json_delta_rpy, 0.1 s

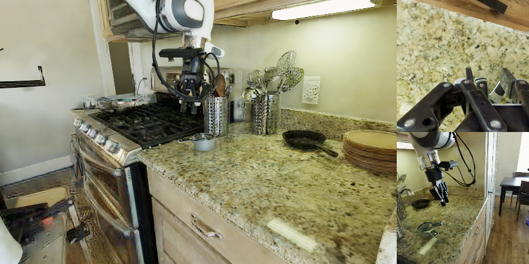R 533 155 182, -22 -7 -97, -43 90 3, 39. Camera 216 -484 341, 46 83 -32, 87 -49 -4

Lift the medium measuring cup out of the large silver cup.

{"arm": {"position": {"x": 3.4, "y": 3.6, "z": -5.6}, "rotation": {"roll": -0.3, "pitch": -0.1, "yaw": 1.1}, "grip": 0.44}}
